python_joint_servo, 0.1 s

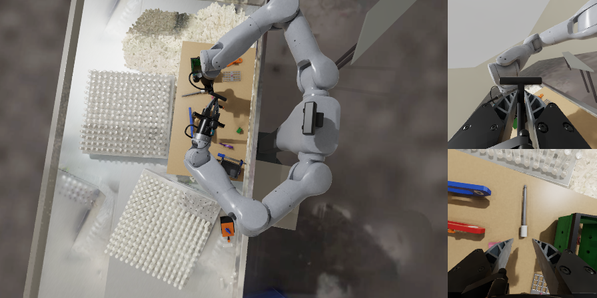R joints 21 -36 -25 -99 145 59 -44, 468 -199 142, 21 9 -97, 34 -94 -1, 35. L joints 156 54 -141 -90 -87 -45 -45, 399 -76 332, -18 -98 -3, -85 17 -49, 12. Camera 334 175 1167, 1 -7 -100, -99 -10 0
right.servo_j([0.361, -0.634, -0.436, -1.722, 2.532, 1.022, -0.766])
right.gripper.move(0.035)
left.servo_j([2.724, 0.935, -2.467, -1.567, -1.516, -0.781, -0.783])
left.gripper.move(0.012)

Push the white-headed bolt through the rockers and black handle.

right.servo_j([0.360, -0.638, -0.439, -1.720, 2.529, 1.020, -0.766])
left.gripper.move(0.000)
